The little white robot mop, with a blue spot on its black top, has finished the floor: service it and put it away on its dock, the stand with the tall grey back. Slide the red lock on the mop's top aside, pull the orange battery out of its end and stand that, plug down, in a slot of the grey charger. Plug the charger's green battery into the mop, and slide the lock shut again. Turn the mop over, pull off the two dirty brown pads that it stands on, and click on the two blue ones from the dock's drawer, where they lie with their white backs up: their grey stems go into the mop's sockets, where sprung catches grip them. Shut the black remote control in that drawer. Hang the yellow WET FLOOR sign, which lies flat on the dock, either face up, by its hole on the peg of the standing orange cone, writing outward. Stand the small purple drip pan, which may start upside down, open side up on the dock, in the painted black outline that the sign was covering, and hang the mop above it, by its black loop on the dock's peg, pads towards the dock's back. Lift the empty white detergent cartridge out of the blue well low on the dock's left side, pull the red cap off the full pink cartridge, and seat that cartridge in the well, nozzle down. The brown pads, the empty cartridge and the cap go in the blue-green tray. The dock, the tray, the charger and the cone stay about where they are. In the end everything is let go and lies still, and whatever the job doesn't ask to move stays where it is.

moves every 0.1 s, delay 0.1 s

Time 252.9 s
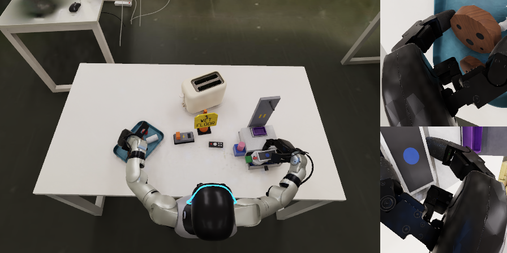C560 R589742353451586490474497597045e584716300 L432754378539588527576486436064e447711317

R497520489490501500490
R497521489490501500490
R497520490490501501490
R498520490490501501490
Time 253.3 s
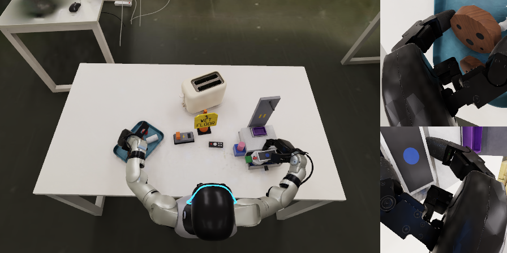C560 R589742353451587490474496597045e584716300 L432754378539588527576486436064e447711317

R498520490490500501490
R498520489490500501490
R498520489490500501490
R497520489490500501490
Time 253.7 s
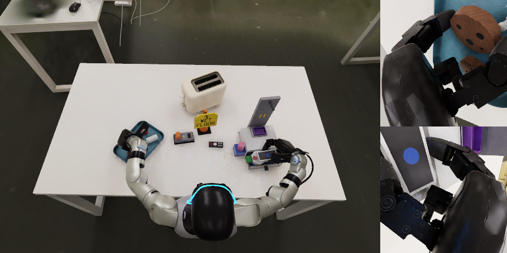C560 R589742353451587490474497597045e584716300 L432754378539588527576486436064e447711317

R497516489490500501490
R497513489491500500490
R498506488491501501490
R497498488491500501490
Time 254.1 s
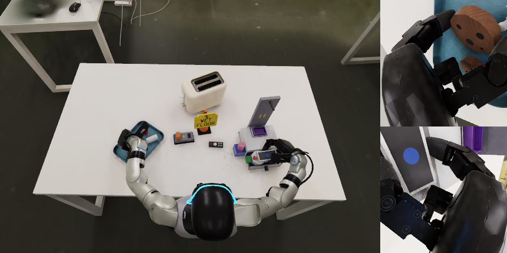C560 R589742352451587489475498597045e584716299 L432754378539588527576486436064e447711317

R497492490493500501490
R496486494496499501490
R497483498
R499484499
